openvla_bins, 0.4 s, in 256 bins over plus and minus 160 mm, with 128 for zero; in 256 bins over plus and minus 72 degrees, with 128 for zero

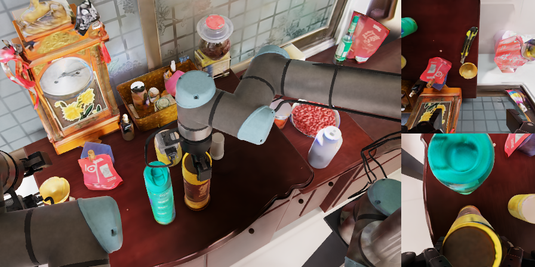R -11 80 989, 0 54 84, -34 -79 51, 75. L -365 85 767, -23 13 96, -88 41 -26, 88. Camera 1118, 0 -54 -84

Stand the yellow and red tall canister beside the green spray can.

124 133 134 128 128 128 101 128 128 128 128 128 128 255
